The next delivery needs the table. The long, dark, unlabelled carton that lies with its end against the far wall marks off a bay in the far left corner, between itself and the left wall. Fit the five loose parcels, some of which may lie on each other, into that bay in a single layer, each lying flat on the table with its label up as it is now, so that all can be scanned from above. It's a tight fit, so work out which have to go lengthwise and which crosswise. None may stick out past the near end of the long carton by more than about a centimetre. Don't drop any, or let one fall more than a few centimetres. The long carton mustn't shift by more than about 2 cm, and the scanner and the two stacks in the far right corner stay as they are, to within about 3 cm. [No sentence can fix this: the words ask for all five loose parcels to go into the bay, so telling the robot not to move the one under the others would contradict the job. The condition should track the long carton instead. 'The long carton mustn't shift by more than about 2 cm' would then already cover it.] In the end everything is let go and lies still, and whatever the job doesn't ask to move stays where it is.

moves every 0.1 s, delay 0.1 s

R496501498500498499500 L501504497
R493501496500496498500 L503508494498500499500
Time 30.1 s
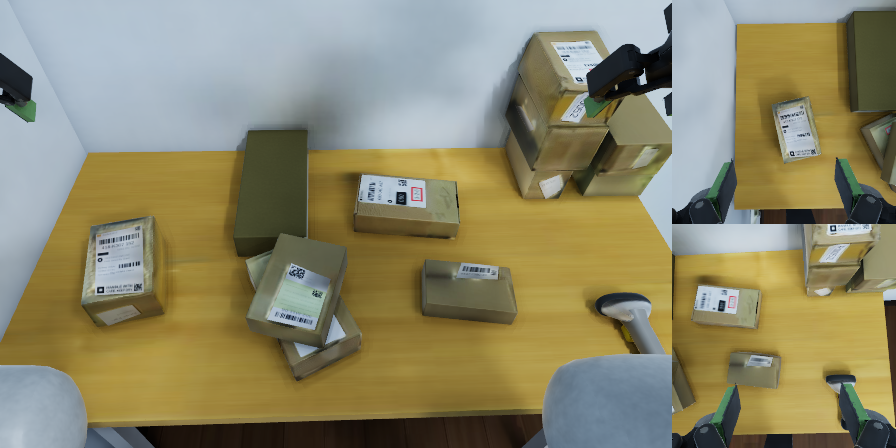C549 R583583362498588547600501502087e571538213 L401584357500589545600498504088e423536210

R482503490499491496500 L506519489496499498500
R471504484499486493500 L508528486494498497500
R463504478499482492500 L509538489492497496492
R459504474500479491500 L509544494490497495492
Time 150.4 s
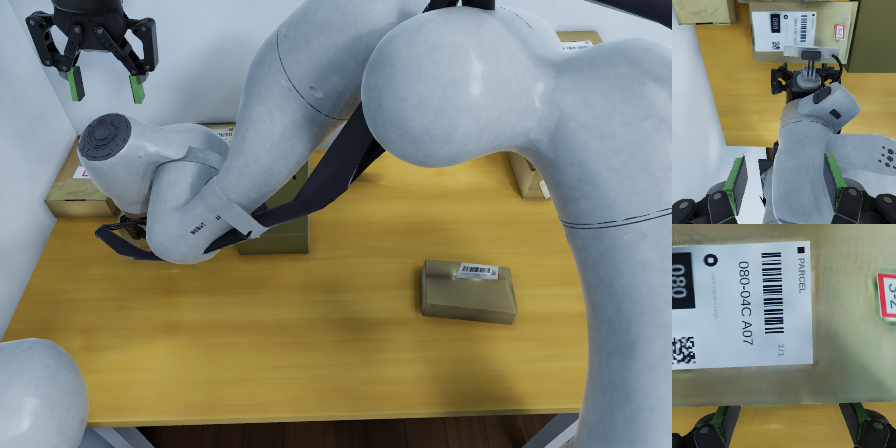C549 R430674384500596529600500501087e525551329 L423594380493598483600508504071e426510273

R496501500497498499500
R496501500497498499500
R496501500497498499500
R496501498497498499500
R496501496497498499500
R496496490497498499500
R496492485497498499500
R497478480497498499500
R497464475497498499500
R498463475497498499500
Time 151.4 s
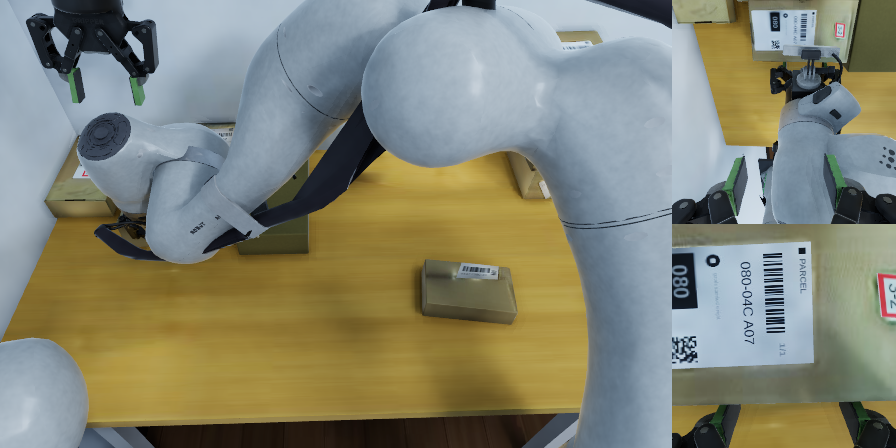C549 R428672383499596529600501501087e525550328 L423594380493598482600508504071e426510273

R506456473496497498500
R516454472496495497500
R521456472495494497500
R533460472495491497500
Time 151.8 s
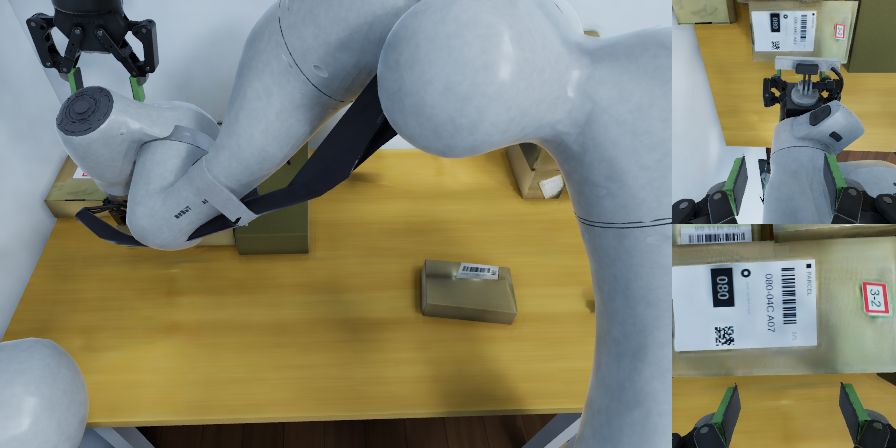C549 R427662382498595530600501501087e527545326 L423594380493598483600508504071e426510273

R542464471495489496500
R547468471495488496500
R551472470495487497495
R552474470495486498495
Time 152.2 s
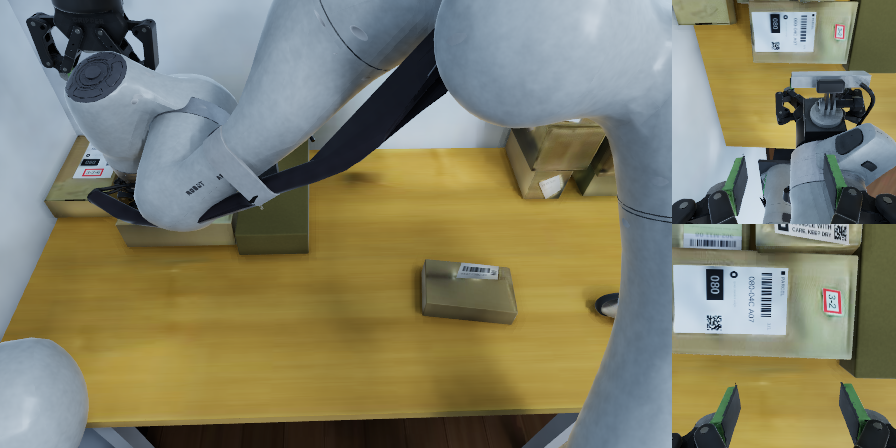C549 R437651380498596528599499510087e536534321 L423594380493598483600508504071e426510273

R554476470495485498495
R543482472496488498500
R543482473496488499500
R543481472496487499500
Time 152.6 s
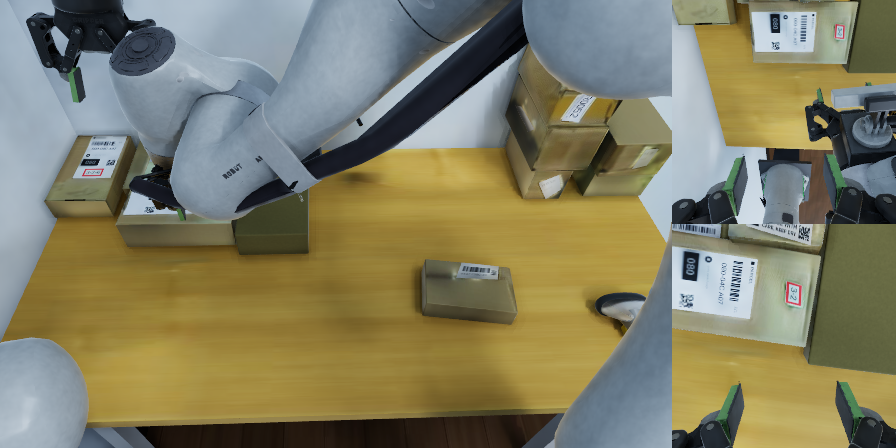C549 R450645378497597526598498521082e545526315 L423594380493598483600508504071e426510273

R547479472496486499500
R541482476498489499500
R544482476499489499500 L503502499
R545483475499488499500 L506504499501498500500
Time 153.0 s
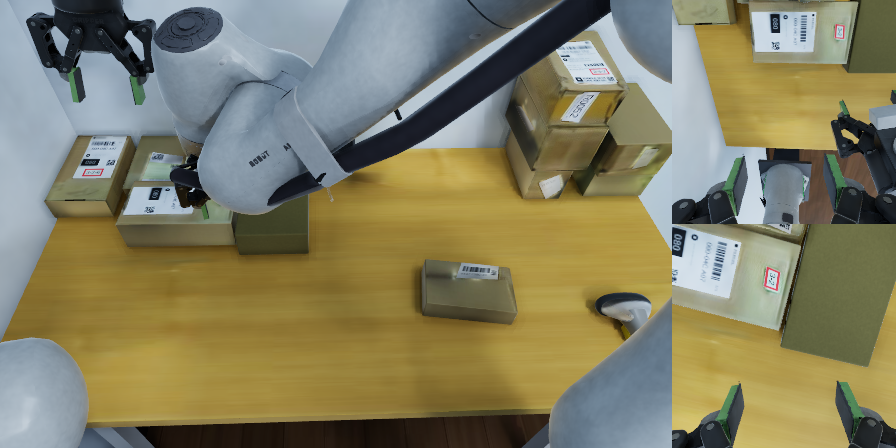C549 R460640376494597523595499531082e551519307 L423594380493598483600508504071e426510273

R549483475498486499500 L509506498501497500500
R542486479499489498500 L508505498501497500500
R545488480501489498494 L515509496501493501500
R546491479501488498494 L522512494502489501500
